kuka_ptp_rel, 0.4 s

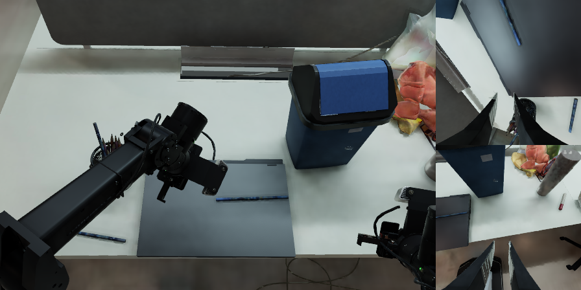R joints -9 54 51 -43 0 0, 280 -338 199, 66 -10 -74, -14 -99 1, 24. L joints -33 117 107 -57 -8 84, 430 72 139, 39 -11 -91, -84 37 -40, 28. Camera -4 -2 856, 57 0 -82, 5 -100 3

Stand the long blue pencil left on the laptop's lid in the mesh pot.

R: GRIP(24.5)
L: PTP_REL {A1 -1.23, A2 15.27, A3 12.84, A4 -2.72, A5 20.04, A6 -27.07}
L: GRIP(28.2)
